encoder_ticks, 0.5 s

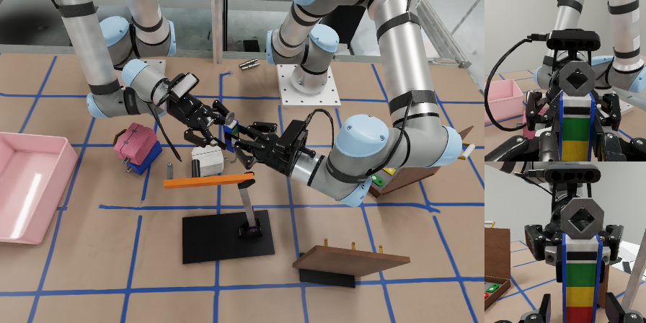R joints 98 -67 135 -235 -44 -11, 470 26 274, 56 81 -17, 82 -57 0, 55. L joints -89 -122 -74 -152 36 171, 476 34 310, -56 -82 -11, -82 57 0, 31. Camera 866 12 838, -50 7 -86, 3 100 6
3167,1286,3580,-626,1550,1928,55,1038,662,1201,317,2455,3988,31

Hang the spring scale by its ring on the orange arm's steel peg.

3168,1286,3577,-619,1549,1930,5,1038,662,1201,317,2455,3989,0
